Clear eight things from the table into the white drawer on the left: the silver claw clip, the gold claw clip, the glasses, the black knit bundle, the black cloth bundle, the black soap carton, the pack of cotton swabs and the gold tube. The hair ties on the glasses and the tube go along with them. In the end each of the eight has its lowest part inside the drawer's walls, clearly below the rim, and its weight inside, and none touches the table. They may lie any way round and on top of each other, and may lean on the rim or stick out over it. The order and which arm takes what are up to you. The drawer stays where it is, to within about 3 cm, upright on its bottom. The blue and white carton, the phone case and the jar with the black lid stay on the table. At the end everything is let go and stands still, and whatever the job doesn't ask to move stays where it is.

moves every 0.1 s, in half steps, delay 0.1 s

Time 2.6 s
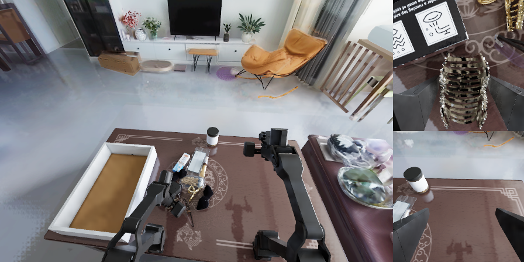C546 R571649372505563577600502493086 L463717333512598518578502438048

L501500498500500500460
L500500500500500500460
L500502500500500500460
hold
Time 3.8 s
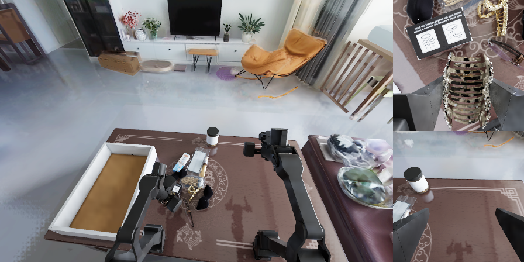C546 R571649372505563577600502493086 L459702333511598518580502440047

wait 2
L480474504499496502490
L460448506498490504490
L416430510500484504490
L383428505499480506490
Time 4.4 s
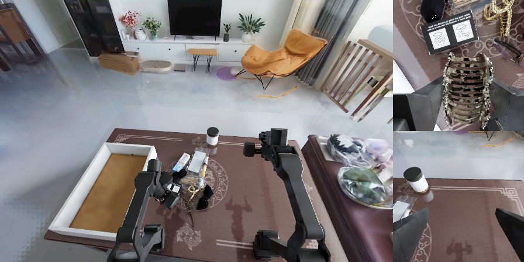C546 R571649372505563577600502493086 L453695334510598518583502444047

L360442503499476506490
L355462495497476505490
L351484484497476503490
L351492475499476502490
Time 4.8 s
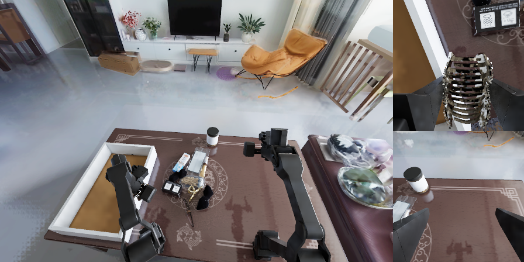C546 R571649372505563577600502493086 L426685334504598518591504459047

L354508463500476500490
L355516455499476497490
L361530447501478498490
L367540441501480498490
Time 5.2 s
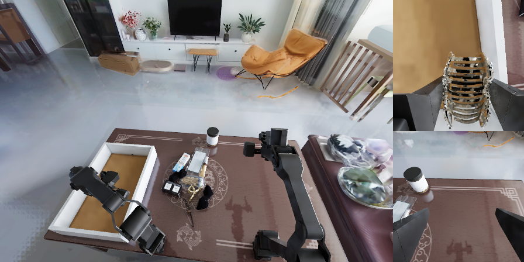C546 R571649372505563577600502493086 L397688327502598519597503475047

L382560437501482498490
L391574434501482498490
L424582450501488498490
L448578465502494501490
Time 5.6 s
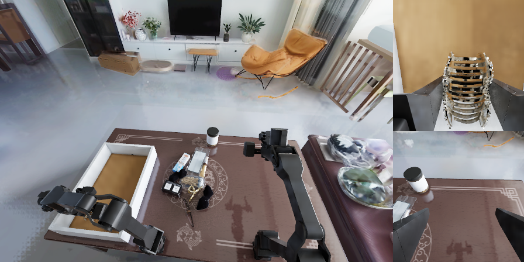C546 R571649372505563577600502493086 L373703314501598520599501489047

L474566484
L484552491
L494538495
L496530498
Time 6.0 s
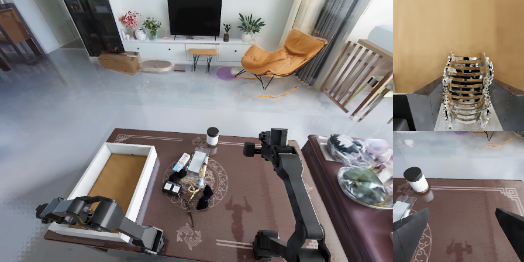C546 R571649372505563577600502493086 L370713312501598521599501489047

L498518499500500500525
L500510500500500500525
L500502500500500500524
hold
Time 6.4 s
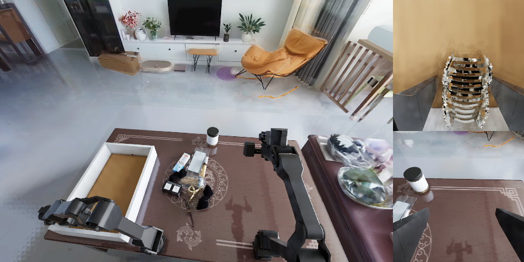C546 R571649372505563577600502493086 L369716311501598521599502489070

hold
hold
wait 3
L502478501
L502456501
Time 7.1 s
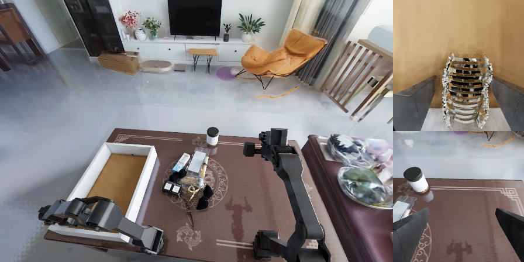C546 R571649372505563577600502493086 L369716311501598521599502489070

L516422518
L530402531501500498500
L564412562501498494500
L590432581498496490500
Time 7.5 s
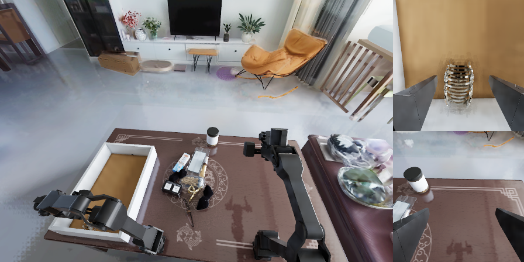C546 R571649372505563577600502493086 L375698317503598521599500489070

L614456588493488490500
L621468580488480492500
L630482567485474495500
L635486560486474498500
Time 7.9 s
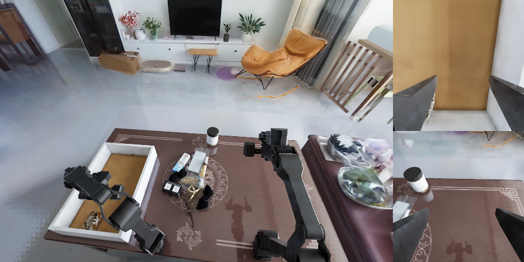C546 R571649372505563577600502493086 L399691334505599513600494501070

L642492546488476501495
L646496537490478502495
L647500520492480503494
L649502507494480504500
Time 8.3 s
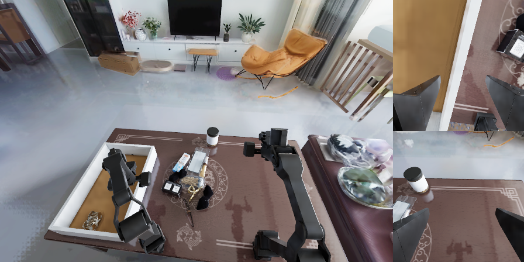C546 R571649372505563577600502493086 L428690341502600505599497516064

L649504492498482504495
L649506483502484505500
L647510464503486503500
L643514454505486503500
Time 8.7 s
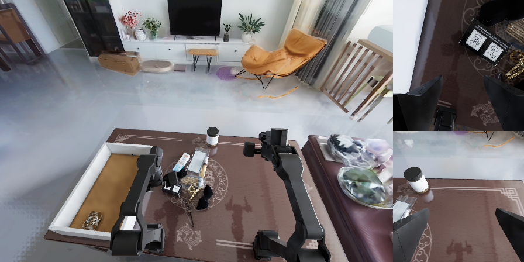C546 R571649372505563577600502493086 L458691337497600504596502526060

L635518437507488499500
L629522425508490497500
L595530434507492494500
L566536447504496495500
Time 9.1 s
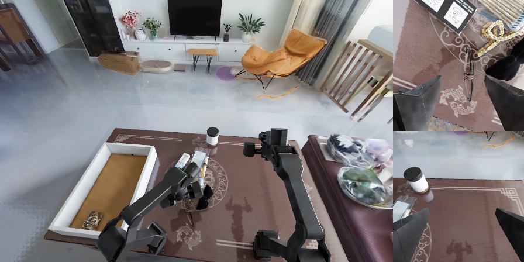C546 R571649372505563577600502493086 L482695324496600509594501534058

L530522474
L510506492
hold
hold
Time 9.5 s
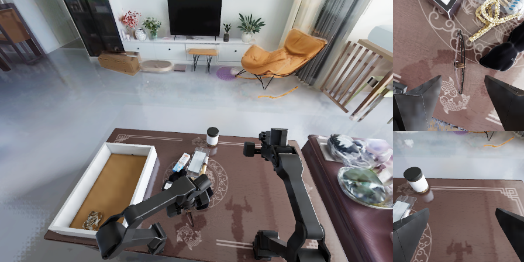C546 R571649372505563577600502493086 L485698321496599510594500534058

hold
hold
L500530496488498497488
L500558491479498493488
L500576491483498494500
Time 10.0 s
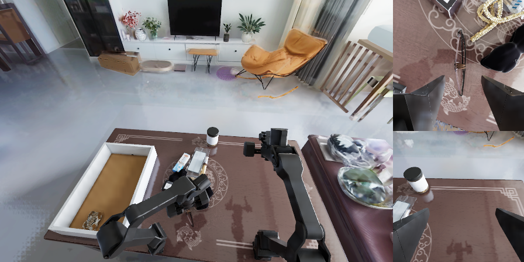C546 R571649372505563577600502493086 L485701320497600506593501536045

L501574498495500497500
L501562503
L500548500
L500534500500500500487
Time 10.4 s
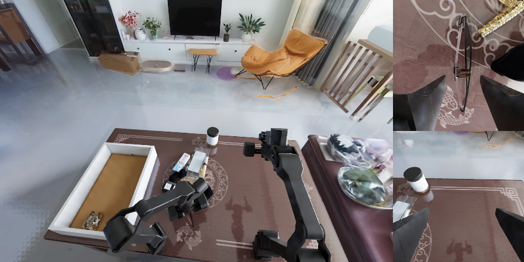C546 R571649372505563577600502493086 L485715319500600500593500536046

L500528500500500500488
L500514500500500500466
L498506499500500500470
L500500500500500500478
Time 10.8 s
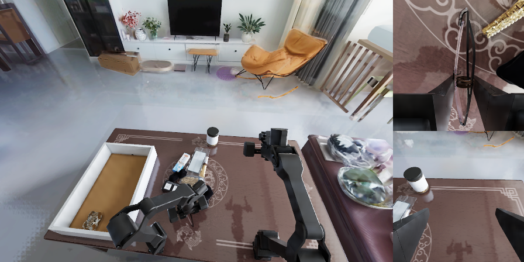C546 R571649372505563577600502493086 L485719319500600500593500536017

L500500500499500502485
L500500500500500500485
L500500500500500500485
L496472500
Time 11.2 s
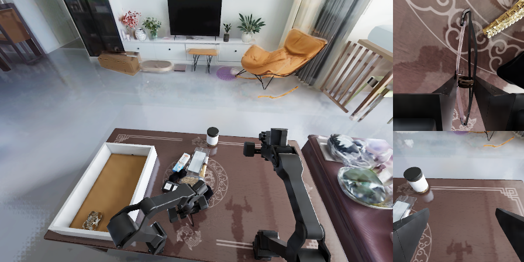C546 R571649372505563577600502493086 L485719319500600500593500536017

L495444502
L481424513
L468418521500496500490
L479448517
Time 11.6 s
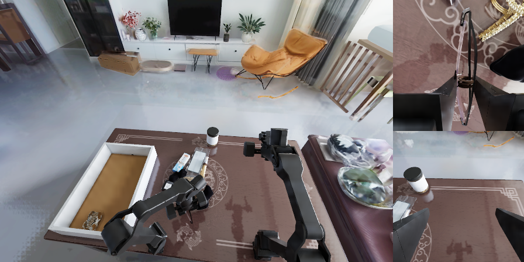C546 R571649372505563577600502493086 L483708321499600500593500536017

L493482506
hold
hold
hold
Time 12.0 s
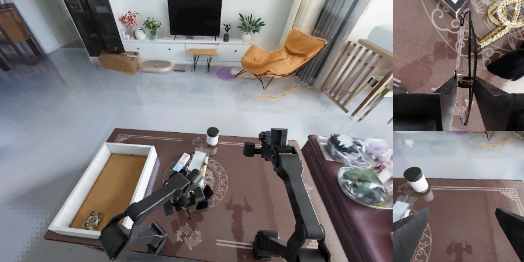C546 R571649372505563577600502493086 L481704323500600501593500537017

L481480513
L463458527499498502490
L427442548501494503490
L400438559501490503490
L380446564501488503490
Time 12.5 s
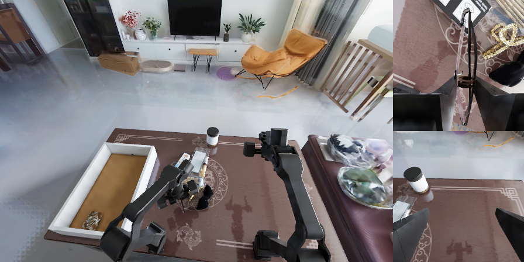C546 R571649372505563577600502493086 L471695330499600500591501541017

L375456561501488503490
L367470553499488502490
L364478547499486502490
L359486538499486502490
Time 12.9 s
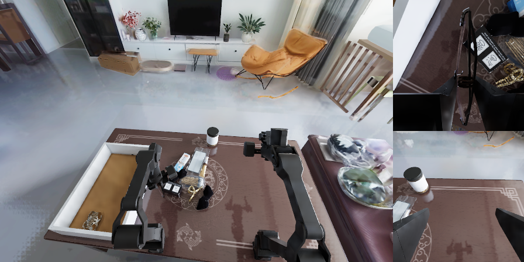C546 R571649372505563577600502493086 L443687343499600500587501550017

L358492531499486502490
L356498521499486502490
L355504514499488502490
L355512504499486502490
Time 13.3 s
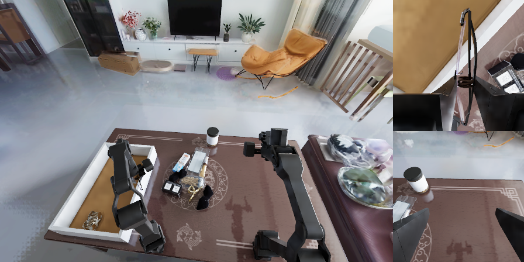C546 R571649372505563577600502493086 L414687348499600499581501558017

L354520496499486502490
L359532486500488500490
L362542480500490500490
L377562476500490500490
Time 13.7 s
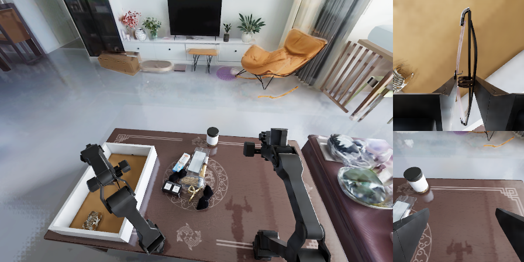C546 R571649372505563577600502493086 L389692347499600499576501565017

L387576472499490502490
L422578477
L448574483
L477560494
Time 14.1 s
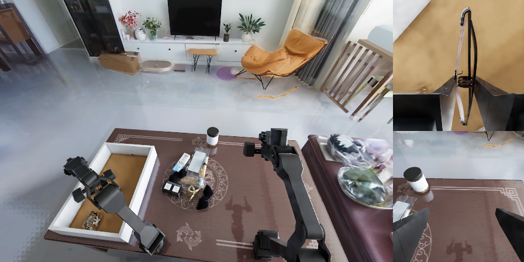C546 R571649372505563577600502493086 L370707342499600499572501569017

L486550496
L494536499
L496528500
L500518500500498500526
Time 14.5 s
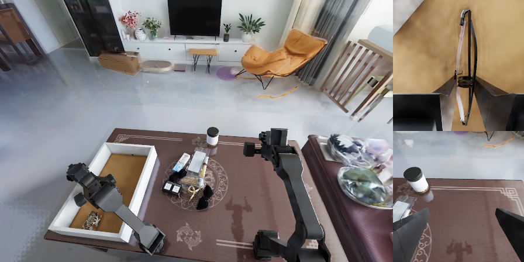C546 R571649372505563577600502493086 L368716341499600499573501569017

L500508500500498500526
L500502500500500500523
hold
hold
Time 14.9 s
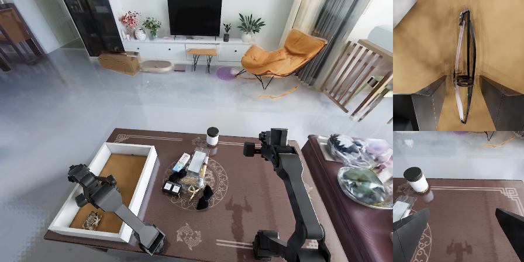C546 R571649372505563577600502493086 L368718341499600499572501569040

hold
hold
L504480500
L506460501
L531428499
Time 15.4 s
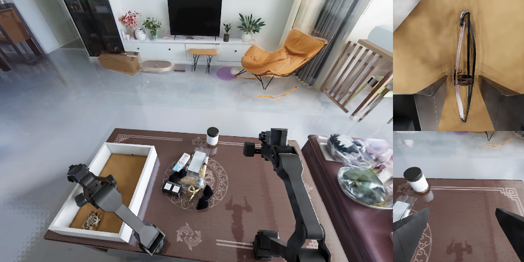C546 R571649372505563577600502493086 L368716341499600499572501569040

L561408497
L592412496502502501500
L614428496
L630448496502520501500
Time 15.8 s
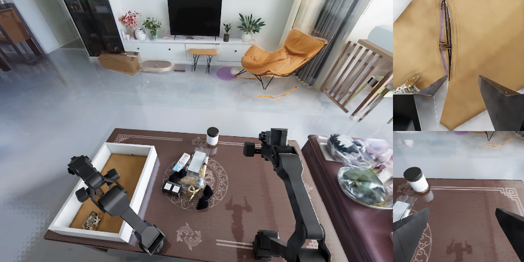C546 R571649372505563577600502493086 L384698340499600500573501568040

L634458496502536505500
L639470496503550508505
L639476496502556510505
L640484497505558509507
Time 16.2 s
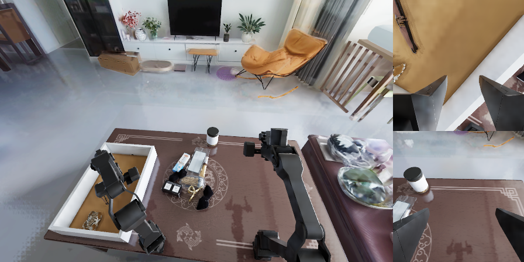C546 R571649372505563577600502493086 L412690340495600503590504543046

L640488497506558507500
L643492496507552503508
L641494495508548502505
L643498496509544500508
